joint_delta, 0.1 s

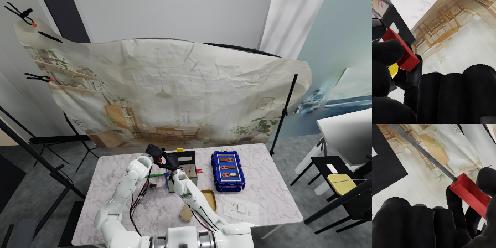R joints -73 -90 52 -108 -55 30 9, 492 122 398, 23 95 -20, -97 21 -10, 30, tips -18 -136 198, -6 -169 191, -30 -137 94, -13 -136 82, 2 -128 80. L joints 44 -54 -65 -121 54 -4 -69, 492 131 432, 11 -10 -99, 98 -16 12, 16, tips -27 154 183, -18 167 177, -29 139 86, -18 136 76, 1 131 70. Camera -122 -17 1337, 70 -4 -71, -8 -100 -2

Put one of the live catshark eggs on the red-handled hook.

R486531519456511498519504i500499500 L500498503501497500498484t500500500i500500500l500500500
